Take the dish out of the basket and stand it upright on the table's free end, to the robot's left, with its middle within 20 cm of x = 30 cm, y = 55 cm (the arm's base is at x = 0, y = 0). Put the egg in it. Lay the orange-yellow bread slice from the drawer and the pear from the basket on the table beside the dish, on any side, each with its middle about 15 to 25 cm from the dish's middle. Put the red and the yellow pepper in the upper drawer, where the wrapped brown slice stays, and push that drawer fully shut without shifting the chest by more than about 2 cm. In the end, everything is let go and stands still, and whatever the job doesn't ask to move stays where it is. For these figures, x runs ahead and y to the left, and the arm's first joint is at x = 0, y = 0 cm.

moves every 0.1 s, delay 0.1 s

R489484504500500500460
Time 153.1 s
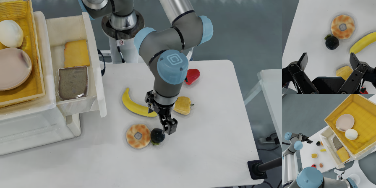C563 R520700322495599487550491414088

R478468508500500500460
R464457513500500500460
R459459516500500500463
R454462518500500500478
R453463519500500500487
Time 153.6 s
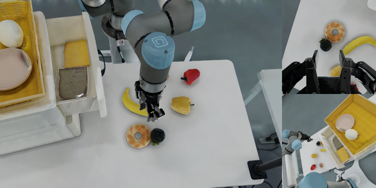C563 R508687327494599487550492414042

R453464518501492500500
R453465518502485501500
R452465517503479501500
R452464517503479501500
R451464516503479501500
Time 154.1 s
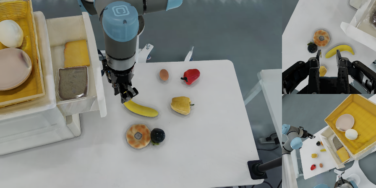C563 R487672335495599490565495424035

R452464515503479501500
R451464514503480502500
R451464514503479502500
R451464513503479502500
R450464512503479501500
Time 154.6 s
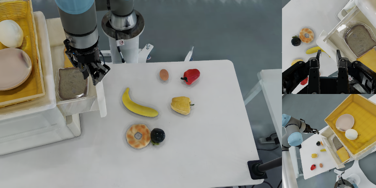C563 R465657342495600493586501449035

R468476507502487500500
R486490503501495500500
hold
hold
hold
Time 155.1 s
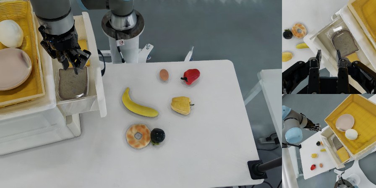C563 R455649344496600495593502462035

hold
R499502503500498500500
R494507515500494500500
R488515532501489500500
R482522550502484500500
R480530562503479500500
R480538571503476499500
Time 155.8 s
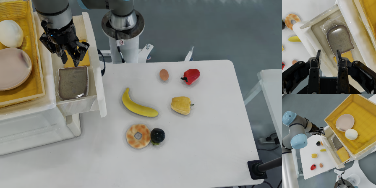C563 R451655356496600497597503477035

R481544577502475499500
R484547578502476498500
R487547574501477499500
R490544565502480498500
R493536551501484499500
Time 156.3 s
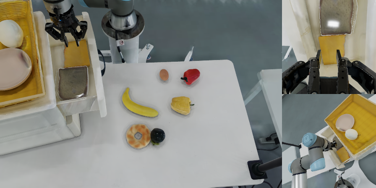C563 R444675389499600499599501514035

R496523533501490499500
R498510515500495500500
R499502504
hold
hold
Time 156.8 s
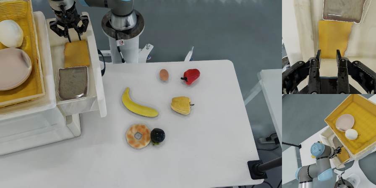C563 R442683400500600501597500526035

hold
R506501502
R511501503
R516501504
R516500504
R517501505
R517501505
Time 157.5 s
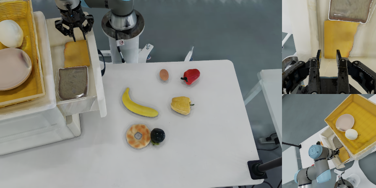C563 R447683402500600500597500526034

R517501505
R516500504
R516501504
R516501504
R515501504
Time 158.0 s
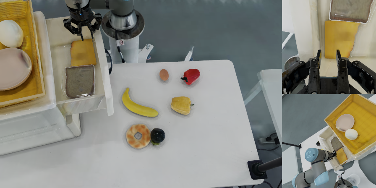C563 R455683404500600500597500526034

R514500504
R511501503
R511501503
R509501503
R510500503
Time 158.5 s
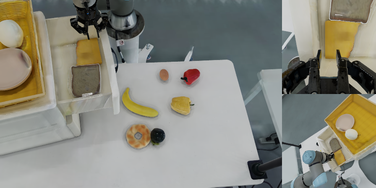C563 R460684405500600500597500526034

R508500503
R508501502
R507501502
R506501502
R506500502
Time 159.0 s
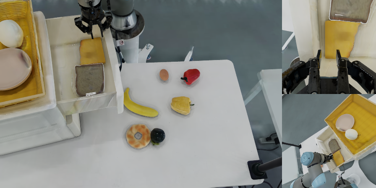C563 R463684406500600500597500526034

R505500502
R505500501
R504501501
R504501501
R504501501
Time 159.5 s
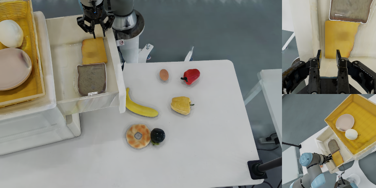C563 R465684406500600500597500526034

R503500501
R503500501
R503500501
R504501501
R504501501
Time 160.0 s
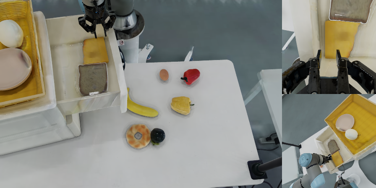C563 R466684407500600500597500526034

R503501501
R503500501
R503500501
R504500502
R502501501
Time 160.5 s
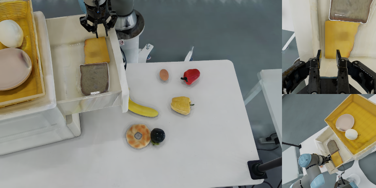C563 R468684407500600500597500526034

hold
hold
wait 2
R495486498499500502500
R489471497498500504500
R489473497498500504500
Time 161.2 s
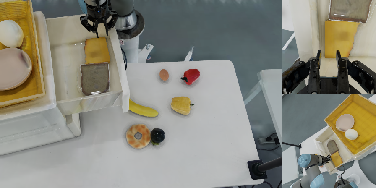C563 R467682407499600500597501526034

R495487499
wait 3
R495505496
R482521486
R463543476
R447562475
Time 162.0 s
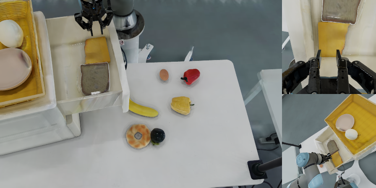C563 R462681404496600498596504526034

R439568482
R442562492500500501500
R458543498
R480520501
R495505501
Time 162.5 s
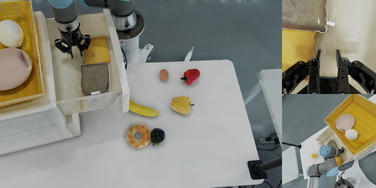C563 R439705398495600498596505526034

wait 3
R499501504
R499501511
R498501514
R499500510
R499500503
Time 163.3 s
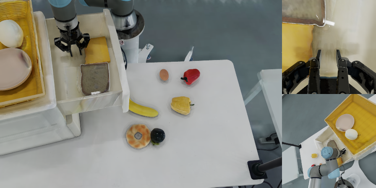C563 R438706401495600498596505526034

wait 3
R500501500
R500502500
R500502500
R500502500
R500502500
R500502500
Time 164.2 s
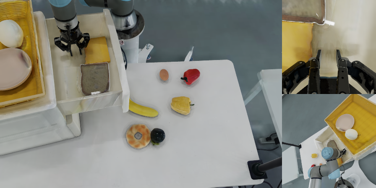C563 R438707401495600498596505526034

R500502500
hold
R500502500
R500502500
R500502500
R500502500
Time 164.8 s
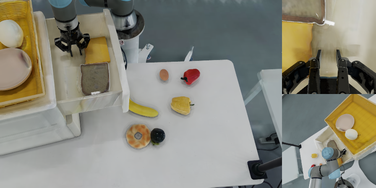C563 R438707401495600498596505526034

hold
R500502500
hold
R500502500
hold
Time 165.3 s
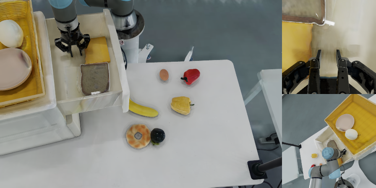C563 R438708401495600498596505526034

R500502500
hold
R500502500
hold
R500502500
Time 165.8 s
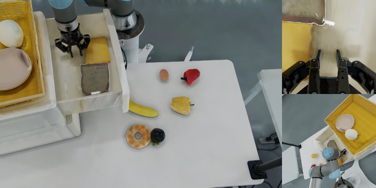C563 R438709401495600498596505526034

R500500500
hold
R500499501
R500498500
R500497500
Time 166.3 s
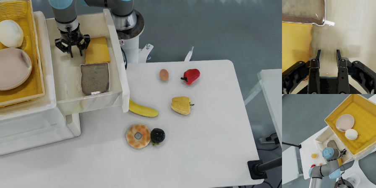C563 R438709401495600498596505526034

R500497499
R508499501
R523500505
R529501508
R519501506
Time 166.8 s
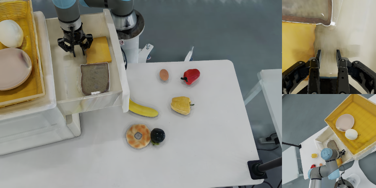C563 R443708402495600498596505526034

R506500502
hold
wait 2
R502500501
R504501501
R505501502501500499500
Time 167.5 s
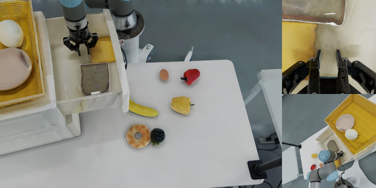C563 R446709403495600498596505526034

R506501502
R506499502502500496500
R506497501502500493500
R505494501503500489500
R505492501503500488500
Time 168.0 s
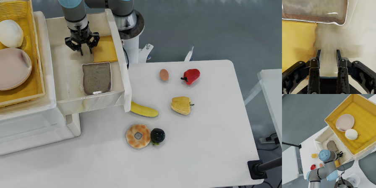C563 R449708404501600501597499526034

R508486502502500484500
R512480503500501482500
R513478503499502479500
R513480503499502480500
R513482503499502481500
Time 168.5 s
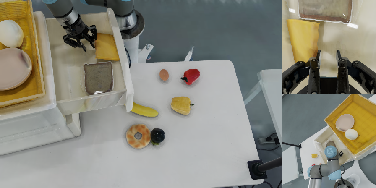C563 R453701406527596502593473525034

R516483504499502482500
R518484504499502482500
R519486505500502482500
R518489505500502484500
R516492504500503486500
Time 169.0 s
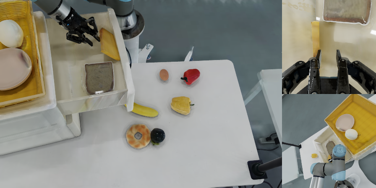C563 R461694408553585500583448522034

R511495503499502491500
R511497503501501492500
R512497504502500493500
R513497504502500493500
R514490504501500495500
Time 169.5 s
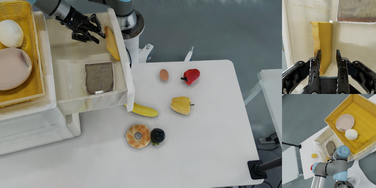C563 R467692409565576500574436520034

R517484505501500497500
R513486503
R506493501
hold
hold
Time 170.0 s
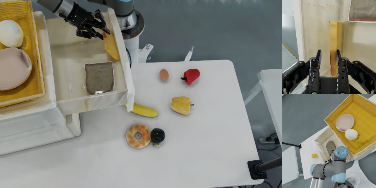C563 R471688411568573501572433519034

R500501500499500501500
R501503500
R502505500499500503500
R502505500
R502504500499500503500
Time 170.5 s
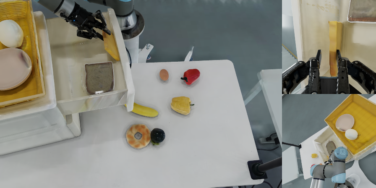C563 R472689410566575500573435520034

R501504501
R502503501500500502500
R501502501
R501502500
R500503500499500501500
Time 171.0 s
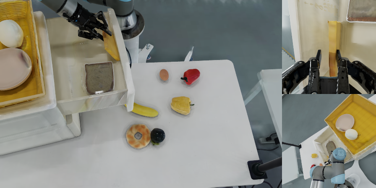C563 R472690411564577499575437520034

R501503500499500502500
R501503501
R501503501500500502500
R500503500
R501503500500500502500
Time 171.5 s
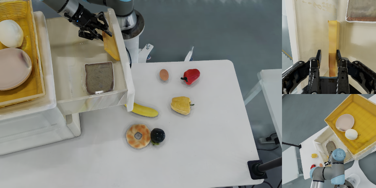C563 R473691411563578499577439520034

R501503500
R501504501500499502500
R500503500
R501502500
hold
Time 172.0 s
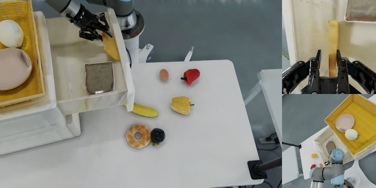C563 R473693411561579499578441521034

hold
hold
hold
R500500500500500501465
R500500500500500501465
R500500500500500501466
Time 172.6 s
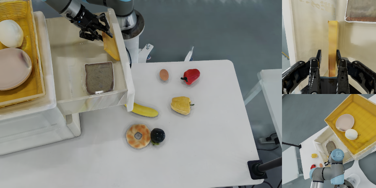C563 R473693411560580499578441521026

R500500501500500500481
R500500500500500500486
R500500500500500500489
R499500500500500500489
R499500500500500500489
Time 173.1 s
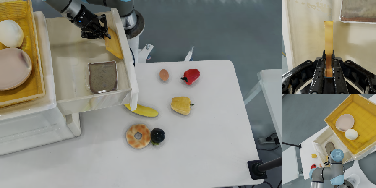C563 R473693411560580499578441521011

hold
hold
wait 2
R497490499
R493480498
R490460494
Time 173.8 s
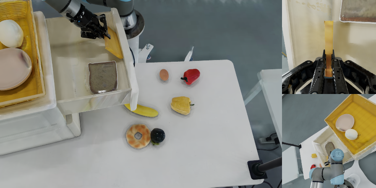C563 R472691411560580499578441521011

R490449491
R491439489
R492440489
R501440492
R510442495
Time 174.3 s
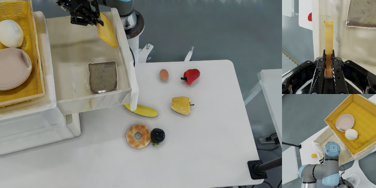C563 R468667407560580499578441521011

R527447501
R538453505
R548459508
R549462509
R551463509
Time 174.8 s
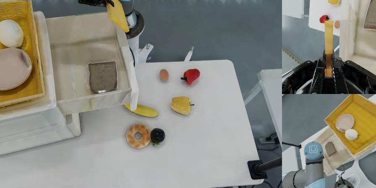C563 R482646408560580499578441521011

R551464509
R552464508
R551465508
R551464508
R551464508
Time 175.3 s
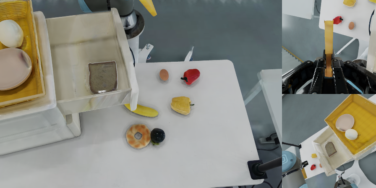C563 R505630411560580499578441521011

R533476505
R515489502
hold
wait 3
R502509495
R507534482502499500490
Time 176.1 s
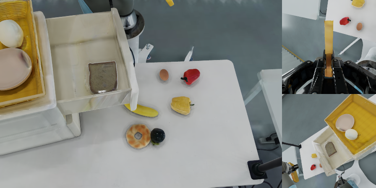C563 R516622413560580499578441521011

R513570467504497501490
R516603460506496502490
R515623465506495502490
R510630478507495502490
R505622493507495502490
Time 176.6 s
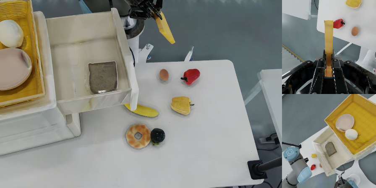C563 R521659399559581507578441521011

R500601504506496502490
R499566507504497501490
R500530505
R500508502
R500501501
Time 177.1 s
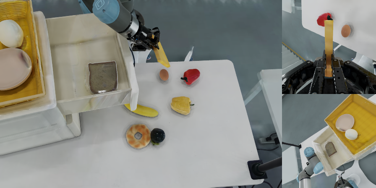C563 R521693399557581515578441521011

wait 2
R494500499
R489500497
R484499496
R484499495
R484499495
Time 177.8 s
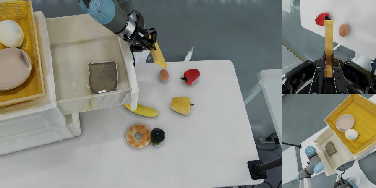C563 R518693399556581516578441521011

R483500495
R485500496
R485499496
R486499495
R484499495
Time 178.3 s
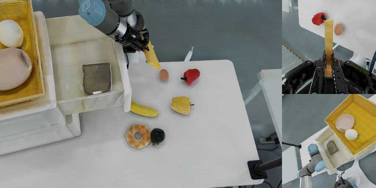C563 R511693397557581516578441521011

R483500495
R483499495
R483499495
R486499496
R491500497
